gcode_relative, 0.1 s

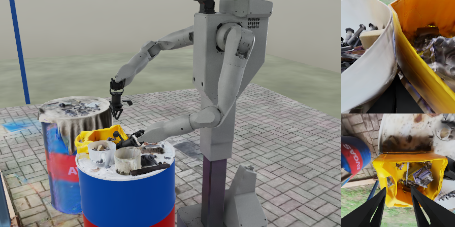R 602 -218 172, 8 1 -100, -7 100 0, 49. L 662 -26 15, 80 -28 -53, -35 -94 -4, 0. Base. Camera 881 1727 900, -30 -89 -34, -95 31 0

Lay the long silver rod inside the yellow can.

T1 G91 G1 X0.0 Y0.0 Z0.0 A0.0 B0.0 C0.0 S50.1
T2 G91 G1 X-1.8 Y-2.6 Z1.0 A0.0 B0.2 C0.2 S0.0
